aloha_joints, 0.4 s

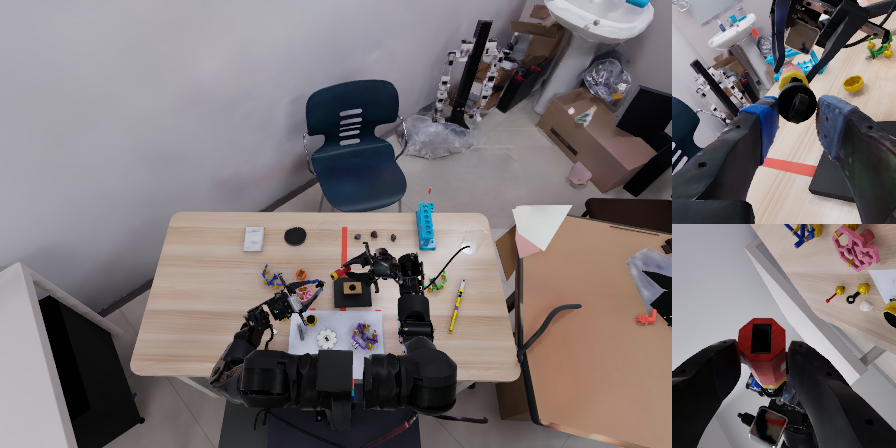R joints 41 3 1 35 75 -21 -79, 373 4 166, 13 91 -39, -61 -24 -76, 22. L joints -9 -34 28 62 14 -18 -60, 310 84 189, 51 -86 7, -73 -47 -49, 21. Camera -139 9 1249, 53 2 -85, 1 -100 -2
[-0.157, -0.593, 0.492, 1.074, 0.244, -0.322, -1.042, 0.23, 0.708, 0.054, 0.025, 0.617, 1.308, -0.367, -1.382, 0.24]

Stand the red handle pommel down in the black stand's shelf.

[-0.204, -0.551, 0.511, 1.021, 0.268, -0.312, -1.037, 0.00, 0.710, 0.054, 0.030, 0.609, 1.308, -0.369, -1.382, 0.00]
